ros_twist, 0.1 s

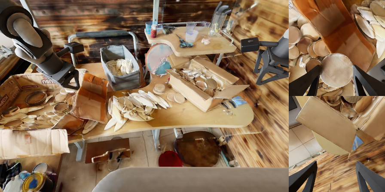R 442 -321 197, 12 7 -99, 94 -34 9, 58. L 442 310 153, 25 -14 -96, -52 -86 -1, 49. Base. Camera 65 61 483, 70 -1 -71, 0 -100 1

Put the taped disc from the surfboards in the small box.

right_twist: {linear: {x: 0.000, y: 0.000, z: 0.000}, angular: {x: 0.00, y: 0.00, z: 0.00}}
right_gripper: {position: 0.059}
left_twist: {linear: {x: 0.024, y: -0.130, z: 0.001}, angular: {x: 0.01, y: -0.04, z: -0.45}}
left_gripper: {position: 0.005}
cmd_vel: {linear: {x: 0.000, y: 0.000}, angular: {z: 0.00}}
